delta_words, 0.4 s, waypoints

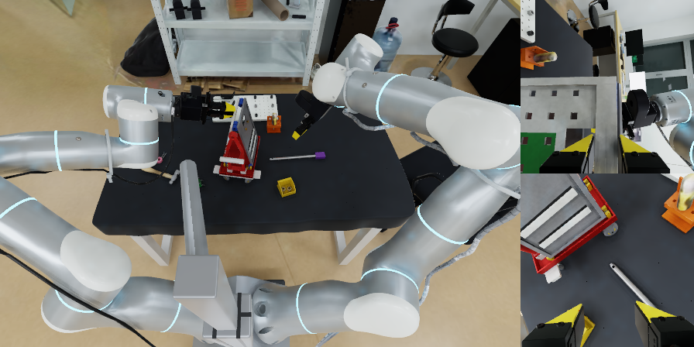R 154 796 692, -45 88 -12, 52 37 77, 41. L -86 691 698, 95 25 16, 26 -96 -4, 19. Camera 965, 1 84 55, 100 -2 0

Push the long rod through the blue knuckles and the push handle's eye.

R right 40 down 39 away 10 tipaway 6 ccw 19 tipright 17 open 1 L right 0 tipaway 0 close 19
